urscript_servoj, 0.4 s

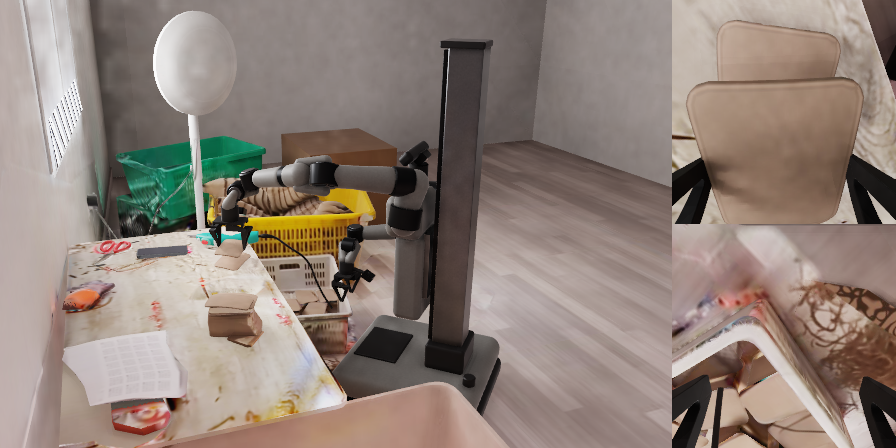R joints 8 52 -11 -126 -55 -63 -84, 343 -174 -240, -2 4 -100, 1 100 4, 89. L joints -97 29 -92 -58 29 29 -74, 578 227 67, 0 1 -100, -97 -24 0, 81. Torso joints 142. Base. Camera -533 1878 859, 38 -86 -34, -91 -41 0
servoj([0.1447, 0.9120, -0.1991, -2.1976, -0.9580, -1.1056, -1.4599]) # right
rq_move(2) # right
servoj([-1.7009, 0.5002, -1.6011, -1.0055, 0.5003, 0.5072, -1.2968]) # left
rq_move(25) # left
set_torso([0.142])
set_base([0.000, 0.000, 0.0000])

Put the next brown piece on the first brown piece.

servoj([-1.6301, 0.4691, -1.5635, -0.9854, 0.4257, 0.4249, -1.2744]) # left
rq_move(40) # left
set_base([0.000, 0.000, 0.0004])
